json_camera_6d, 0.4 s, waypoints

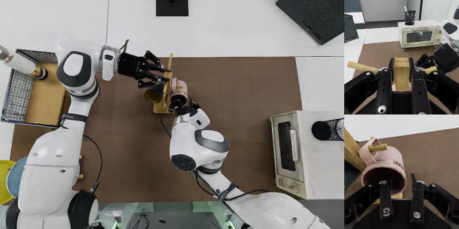R 60 -65 723, 7 -59 81, 99 14 2, 40. L -21 -140 578, 96 21 19, -18 97 -15, 26. Camera 882, 1 -15 -99
{"right": {"position": [0.060, -0.065, 0.723], "rotation": [0.128, -0.796, -0.591, 0.989, 0.144, 0.020], "gripper": 0.040}, "left": {"position": [-0.021, -0.140, 0.578], "rotation": [0.218, -0.106, -0.970, -0.183, 0.972, -0.147], "gripper": 0.026}}

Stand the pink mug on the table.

{"right": {"position": [0.060, -0.065, 0.723], "rotation": [0.129, -0.796, -0.592, 0.989, 0.144, 0.021], "gripper": 0.000}, "left": {"position": [-0.022, -0.141, 0.581], "rotation": [0.219, -0.114, -0.969, -0.184, 0.971, -0.156], "gripper": 0.000}}
